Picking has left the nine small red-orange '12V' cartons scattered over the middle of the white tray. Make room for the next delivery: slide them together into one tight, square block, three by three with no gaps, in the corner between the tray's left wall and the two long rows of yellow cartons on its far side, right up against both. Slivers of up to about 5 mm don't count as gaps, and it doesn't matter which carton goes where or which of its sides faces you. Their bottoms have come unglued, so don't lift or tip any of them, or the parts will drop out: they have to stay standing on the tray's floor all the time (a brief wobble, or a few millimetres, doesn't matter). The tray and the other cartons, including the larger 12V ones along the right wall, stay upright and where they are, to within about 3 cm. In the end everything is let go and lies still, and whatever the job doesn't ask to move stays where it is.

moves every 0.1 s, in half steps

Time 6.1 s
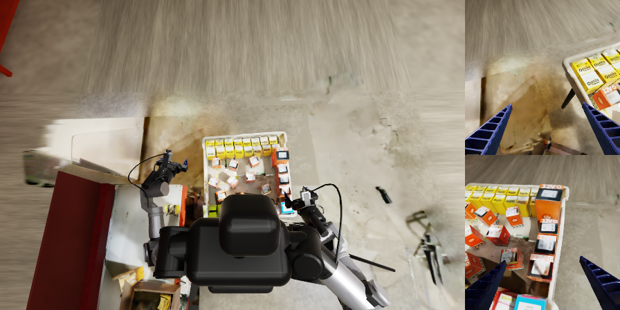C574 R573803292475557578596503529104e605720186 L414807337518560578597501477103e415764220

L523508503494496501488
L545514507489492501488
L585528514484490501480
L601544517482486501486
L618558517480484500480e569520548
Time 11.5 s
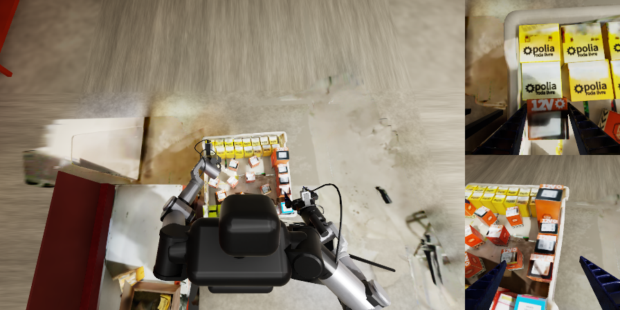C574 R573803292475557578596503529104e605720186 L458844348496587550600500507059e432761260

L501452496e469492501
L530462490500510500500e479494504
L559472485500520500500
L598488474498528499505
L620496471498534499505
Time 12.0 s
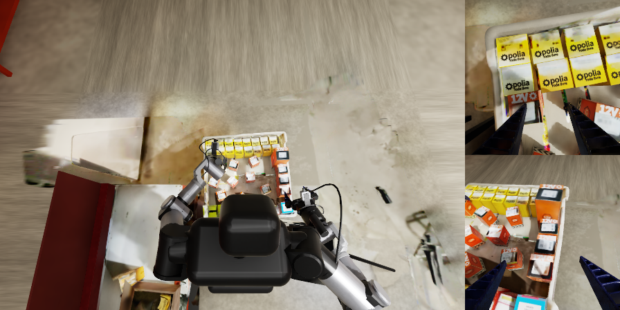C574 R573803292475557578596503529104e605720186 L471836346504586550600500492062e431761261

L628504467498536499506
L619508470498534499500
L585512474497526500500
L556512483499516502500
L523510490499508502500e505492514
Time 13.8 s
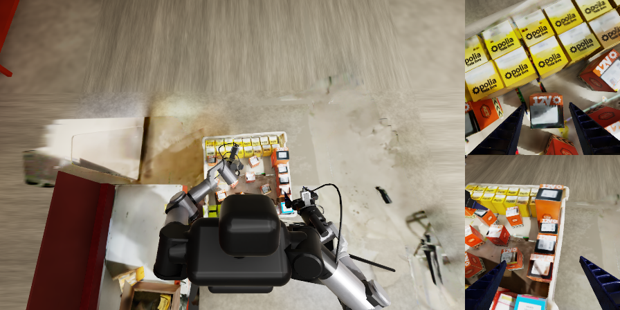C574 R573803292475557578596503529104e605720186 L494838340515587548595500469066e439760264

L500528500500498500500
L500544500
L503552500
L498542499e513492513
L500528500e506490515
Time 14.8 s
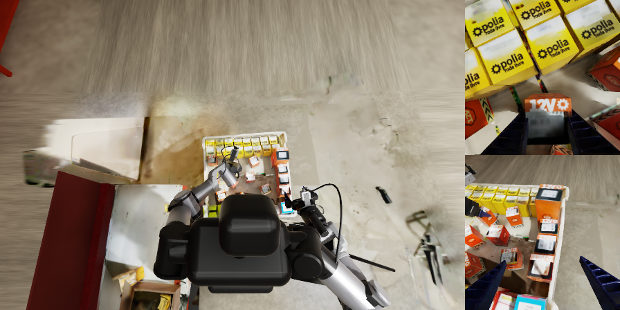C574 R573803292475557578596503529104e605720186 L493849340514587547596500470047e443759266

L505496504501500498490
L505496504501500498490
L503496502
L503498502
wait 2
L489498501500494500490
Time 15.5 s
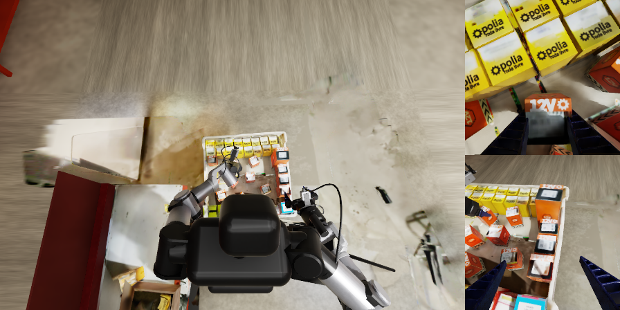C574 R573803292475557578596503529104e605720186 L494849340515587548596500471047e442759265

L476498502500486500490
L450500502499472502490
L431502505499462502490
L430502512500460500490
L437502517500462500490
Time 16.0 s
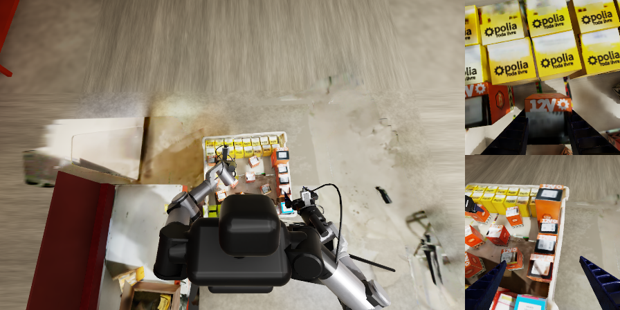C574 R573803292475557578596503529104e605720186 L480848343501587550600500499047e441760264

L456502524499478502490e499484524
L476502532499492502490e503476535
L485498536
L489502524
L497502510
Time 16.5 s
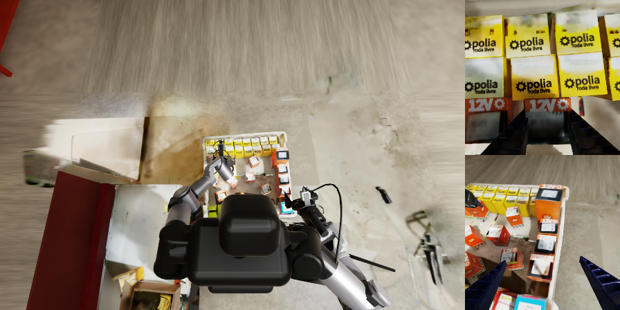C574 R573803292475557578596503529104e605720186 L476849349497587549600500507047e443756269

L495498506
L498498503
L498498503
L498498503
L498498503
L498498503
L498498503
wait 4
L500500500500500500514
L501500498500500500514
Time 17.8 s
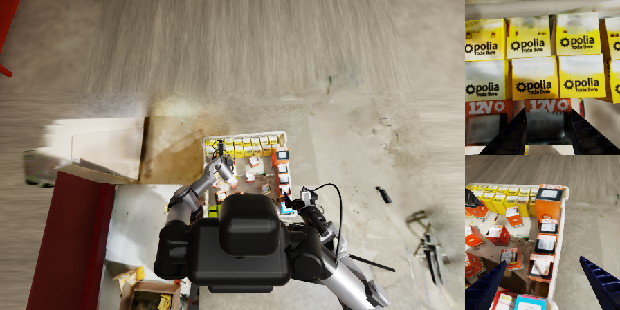C574 R573803292475557578596503529104e605720186 L476849349497587550600500506050e443756270

L500484497500500500510
L497474490
L500460493
L503454492e467490507
L516462459504518498500e439502484
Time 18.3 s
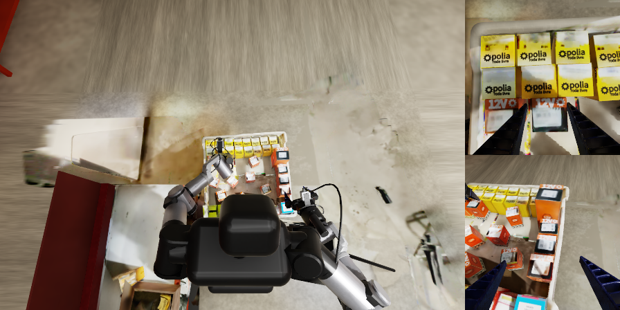C574 R573803292475557578596503529104e605720186 L475838349498586551600500505059e435755269

L527472425507538500500
L541494378508558499505
L549498361512570497505
L550512347510574493505
L550512349509572492500e423496426
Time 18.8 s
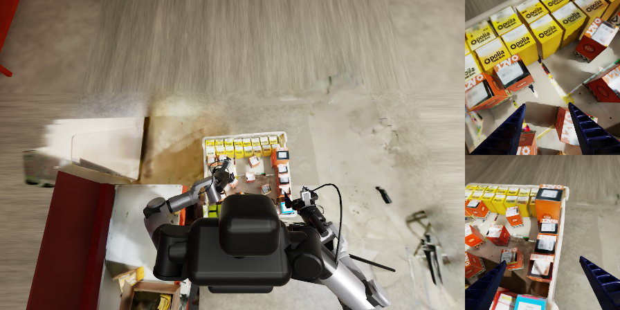C574 R573803292475557578596503529104e605720186 L485835321530579554587501450064e412756255

L533514384505552494500e450496444
L524514415502532494500
L510510460501516498500
L503510477
L500504493
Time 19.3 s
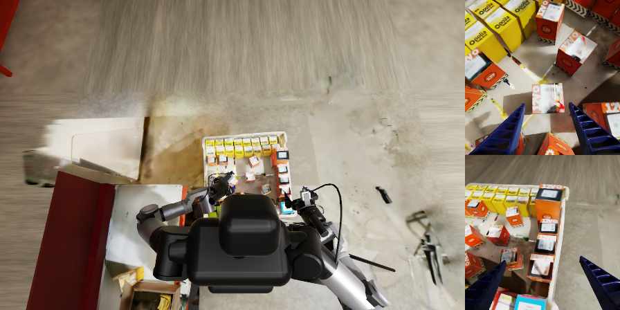C574 R573803292475557578596503529104e605720186 L489837308543576549575501433065e406755248

L500506493
L502504491
L502506491
L500504493
L501504496
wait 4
L500514500
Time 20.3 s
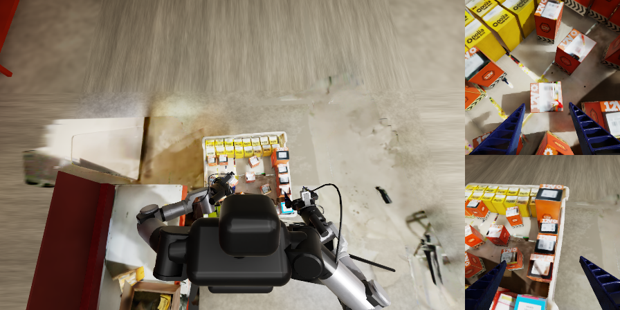C574 R573803292475557578596503529104e605720186 L489837307543577548574500433065e406756248

L500528500
L498544499
L498552499
L498544499
L497530500
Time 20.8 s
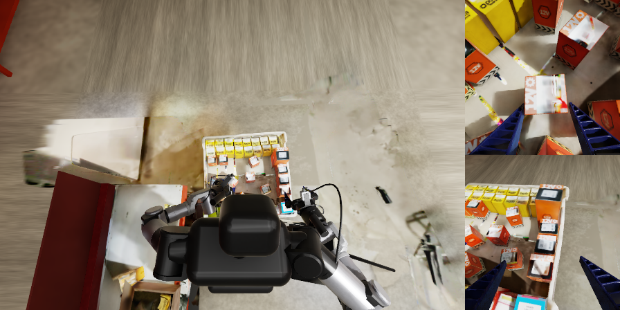C574 R573803292475557578596503529104e605720186 L489848307543577548574500433065e410759247

L499512502500502500470
L500500500500502500470
L500494503501500498482
L500494503501500498490
L502494504501500498492
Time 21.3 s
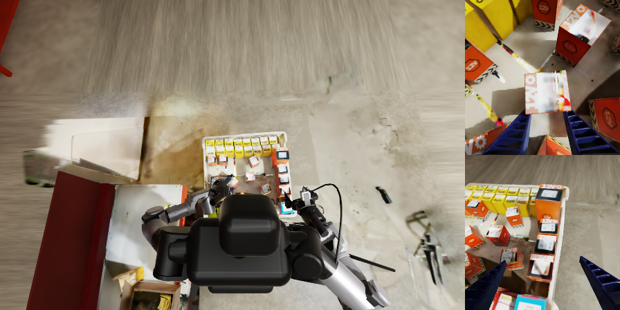C574 R573803292475557578596503529104e605720186 L489849307543577547574500433045e410759247

L501494506501500498492
L504496505501500498492
L504496505
L502496504
L502496504
L502496504
hold
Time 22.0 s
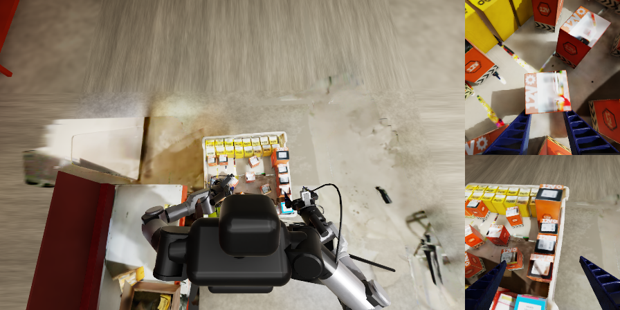C574 R573803292475557578596503529104e605720186 L489849307543577548574500433045e410759247

hold
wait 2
L503500510500492500490
L507498518500486500490
L513500533499470502490
L515504547499458502490
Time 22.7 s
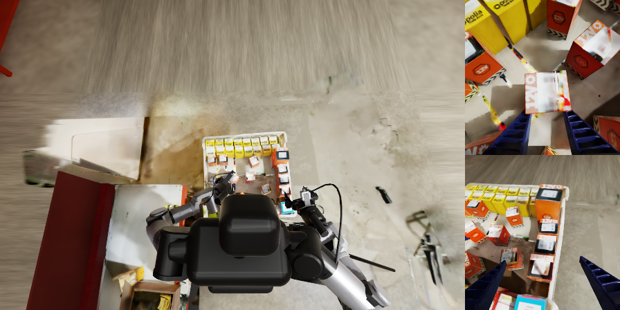C574 R573803292475557578596503529104e605720186 L491848313535577554584500445044e418763246

L523504563500446500490
L520506573499438502490
L517506573497438500490
L510504576499442502490
L500504563499454502490
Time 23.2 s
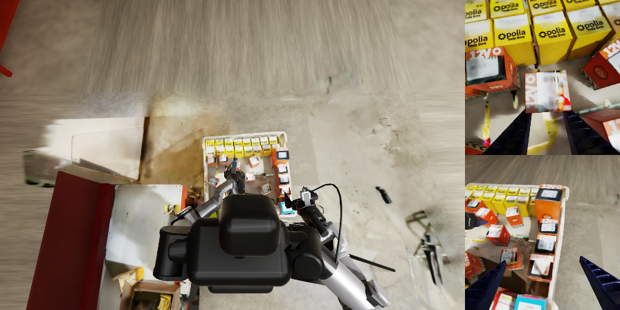C574 R573803292475557578596503529104e605720186 L496848330506576564600499491044e445768248

Re500500500 L497504530499478502490e537484541
Re500500500 L491506506499494504490e497488530
Re500500500 L494504498e490492520
L495502519500488503490
L481502528499488502490
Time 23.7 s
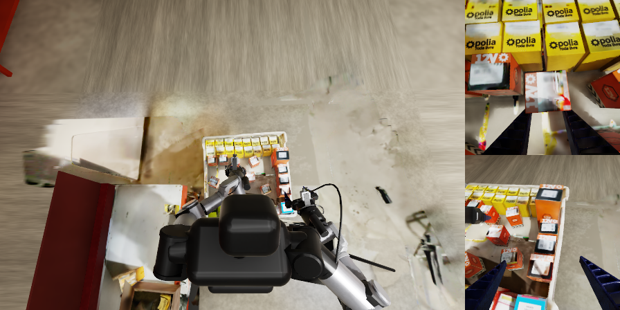C574 R573803292475557578596503529104e605720186 L495848336497577564600499505044e450765256

L474500528
L457502513e463494519
L455500503e452494516
L458500498
L461500495
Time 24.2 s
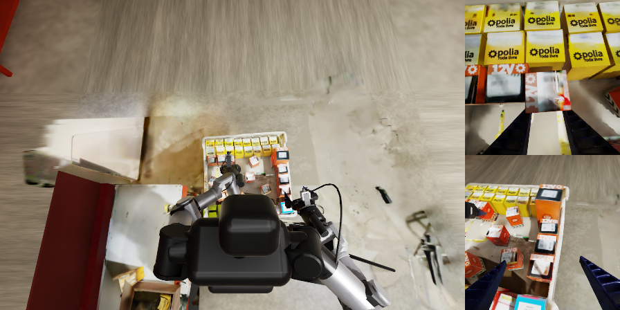C574 R573803292475557578596503529104e605720186 L486848339496577564600499506044e443763259

L458502493
L456504492
L462504494
L466504494e470492507
L480502497e480492510
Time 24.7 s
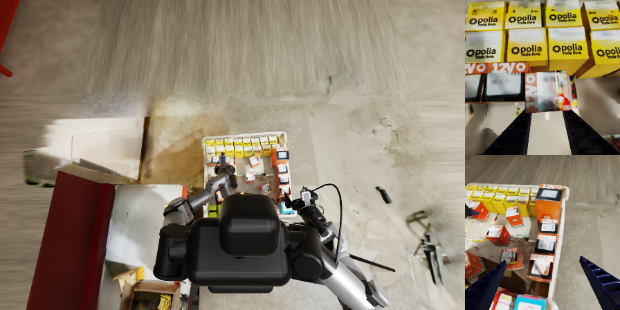C574 R573803292475557578596503529104e605720186 L479848338497577564600498506044e435763258

L486502499
L487502500
L487504500
L487504500
L487504500
L488502499
L488502499
L491502498500498503520
L494502501500498503520
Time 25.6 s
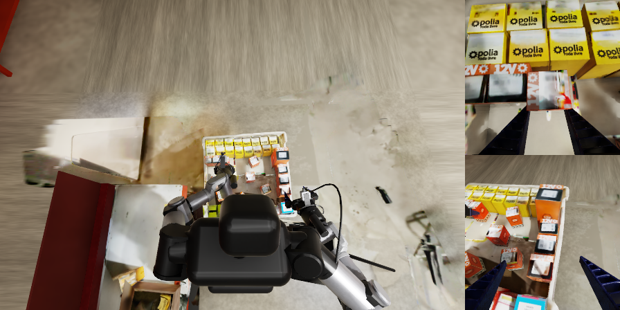C574 R573803292475557578596503529104e605720186 L478848338496577564600500506055e434763258

L498488499500498503513
L502470497
L504452498
L504448498
L489458469494518498500
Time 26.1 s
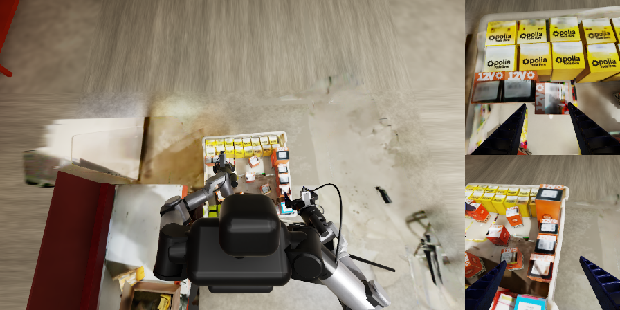C574 R573803292475557578596503529104e605720186 L477839337496577564600501505063e428761258

L473470439487536497500
L450490404480552500500
L449498383479564501500
L453508401483550502500
L475510431487534500500
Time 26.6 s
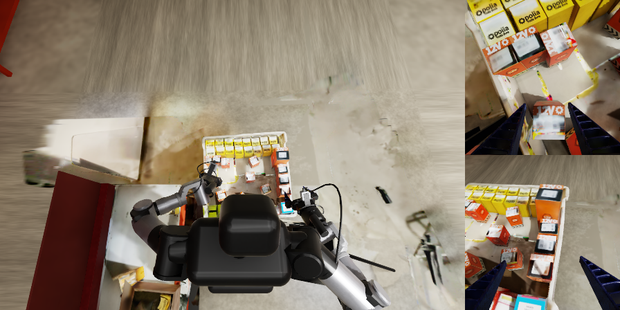C574 R573803292475557578596503529104e605720186 L464837316519586548593501463063e401749253

L494506465493518500500
L500502487
L508500496
L506502495
L505502494
L504502495
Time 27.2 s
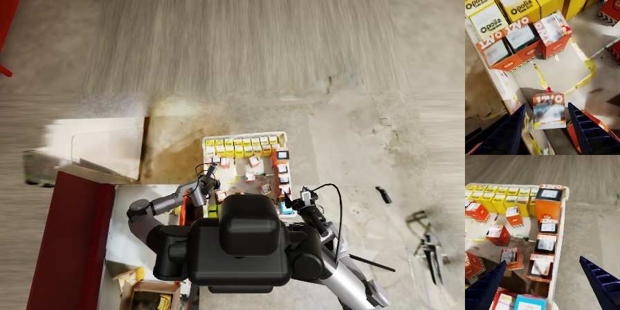C574 R573803292475557578596503529104e605720186 L463837313521587545591500458063e399747253

L505502496
L502502497
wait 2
L500514500500496500500
L500528500500492500500
L498544499
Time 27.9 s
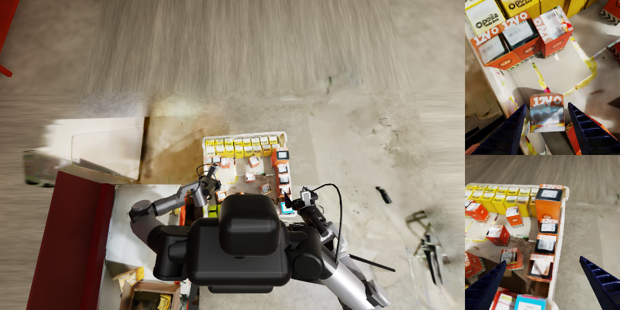C574 R573803292475557578596503529104e605720186 L464841313520587546592500460063e400749252

L498554499
L496546499
L494532498
L497512500502500501474
L498502499500500500474
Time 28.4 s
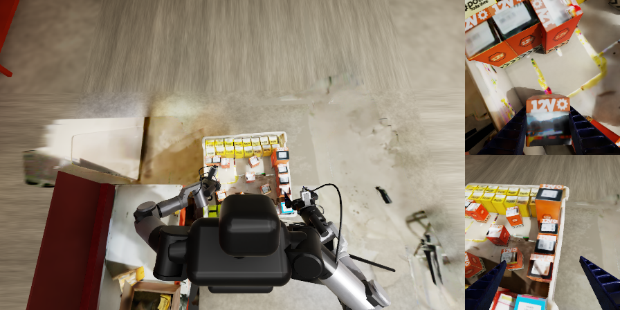C574 R573803292475557578596503529104e605720186 L464849313520586546592500461051e404753251

L498498499500500500484
L500498500500500500489
L500498500500500500490
L499498502500500500491
L496498512500492500491
L494498521500484500490
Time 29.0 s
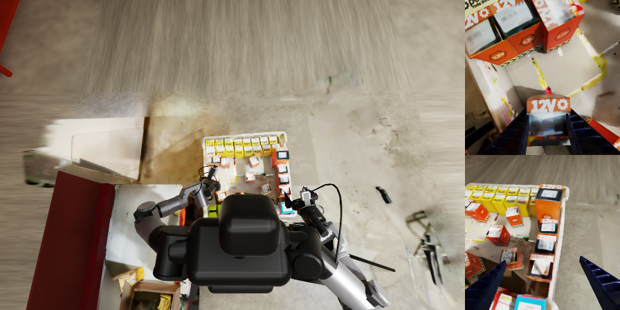C574 R573803292475557578596503529104e605720186 L463849313518587546593500464046e405753252

L488498541500470500490
L483498558502460501490
L478498571502450501490
L480498575500446500490
L484496571502464501490
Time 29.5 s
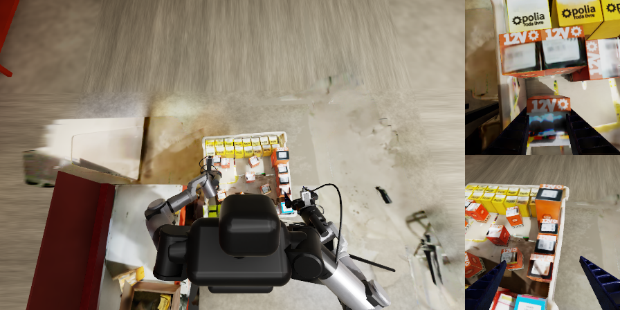C574 R573803292475557578596503529104e605720186 L460849328500587549600500501046e415758256

L488496561502482501490e539506525
L492498544500492500490
L497498533
L498498519
L501498508
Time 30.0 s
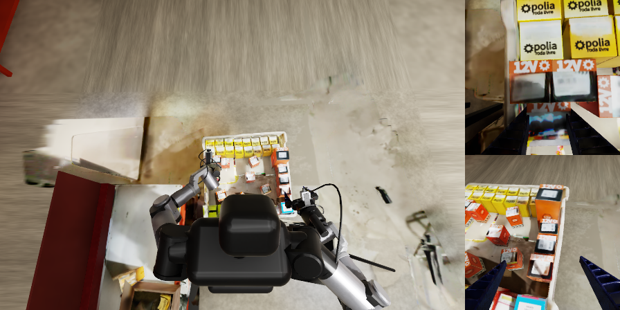C574 R573803292475557578596503529104e605720186 L458849336497587549600500506046e420758260

L502498504
L502498504
L502498504
L502498504
L502498504
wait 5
L501500498500500500515
L500500497500500500515
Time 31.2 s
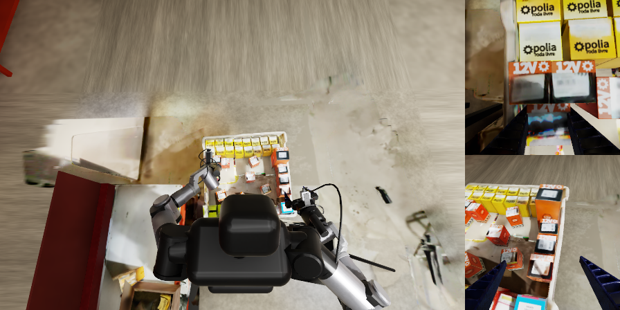C574 R573803292475557578596503529104e605720186 L458849336497587550600500507049e421758260

L500484497500500500510
L498470496
L495456496
L498450496
L506460472499496502505
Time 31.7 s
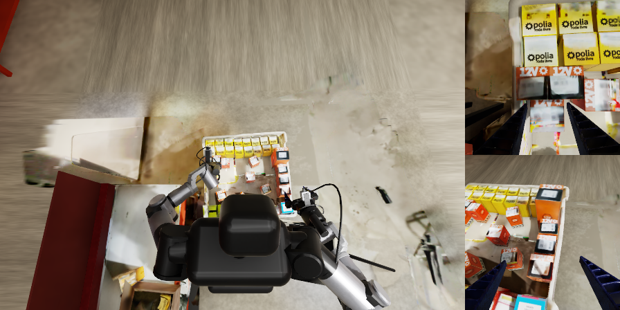C574 R573803292475557578596503529104e605720186 L459840336497587550600500507059e417756260

L516474447497492500505
L528490411493488500507
L534496390493486500505
L544504377491486498507e520540432
L542506373491484498505e529540426
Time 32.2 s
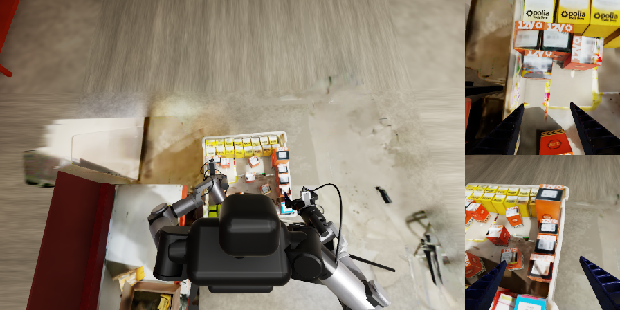C574 R573803292475557578596503529104e605720186 L466836313490588546598501520070e419762249

L538510381492484497500
L537512390492486497500
L525512418493490500500
L518510443496494499500
L506506472
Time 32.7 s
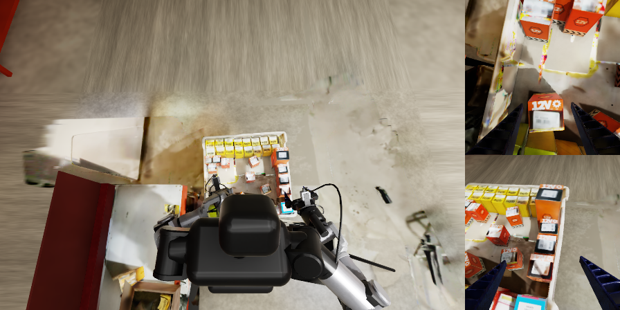C574 R573803292475557578596503529104e605720186 L473837294488590541596500529071e423767239

L502504484
L498502493
L498502493
L498502496
hold
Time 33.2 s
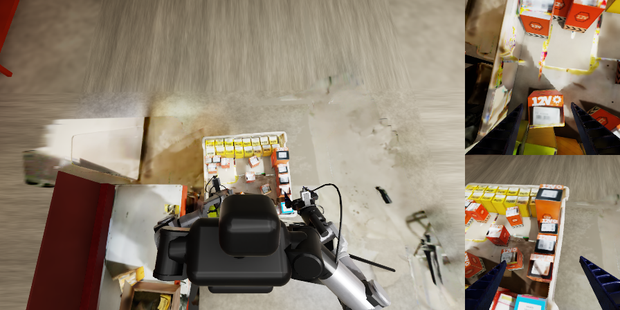C574 R573803292475557578596503529104e605720186 L473838293488590541596500529071e424767238

hold
L500514497499498502500
L502528497499496502500
L504544498
L500554500
L497544498
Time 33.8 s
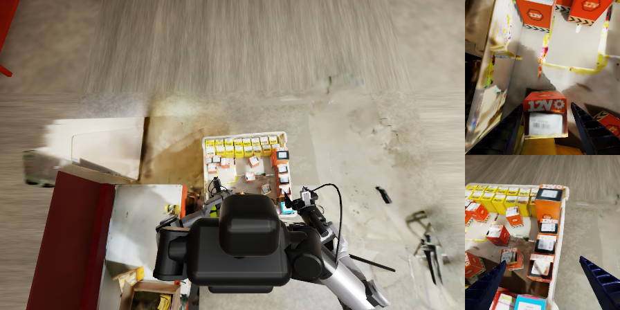C574 R573803292475557578596503529104e605720186 L473846292486591540595500531071e426768237

L498530499
L500512500500500500470
L500502500500500500470
L502498501501500498481
L502498501501500498490
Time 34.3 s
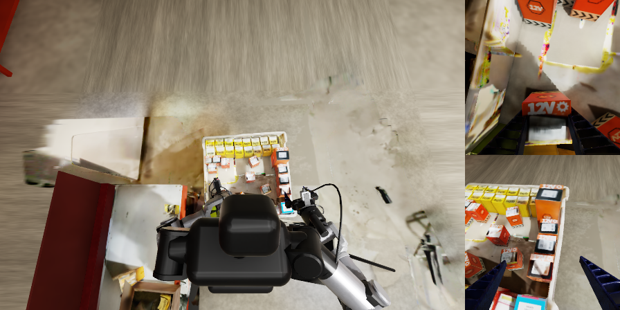C574 R573803292475557578596503529104e605720186 L473849292486591540595500531051e426768237

L500498503500500500491
L500498503500500500491
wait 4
L503498512500502500490
L505498524500506500490
L509500547500510500490
L510502563500514500490
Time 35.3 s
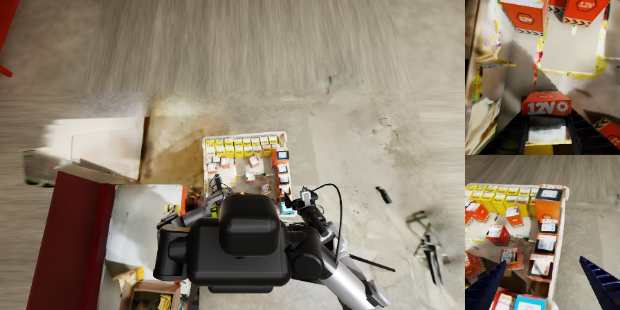C574 R573803292475557578596503529104e605720186 L475849298489591540597500526050e427767242

L510500576503514500490
L510500579502516501490
L509500580500516500490
L507498583500516500490
L504500581502514501490
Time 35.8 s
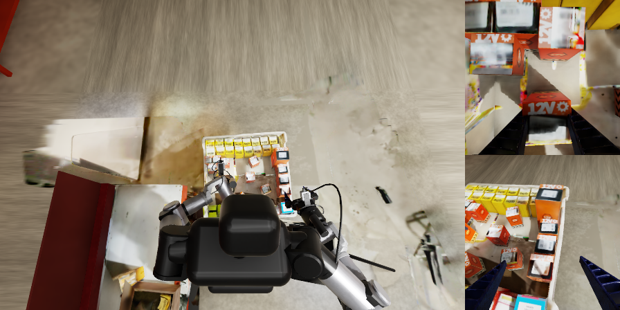C574 R573803292475557578596503529104e605720186 L477849316495591541599500512050e430764254

L505498582502512501490
L500500568
L495498559
L493500545
L492500544
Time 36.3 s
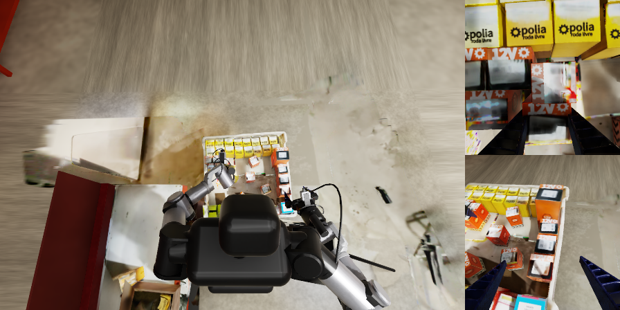C574 R573803292475557578596503529104e605720186 L478849332497591542600500506051e435760264

L493500535
L494500528
L497500513
L498500506
L498498503
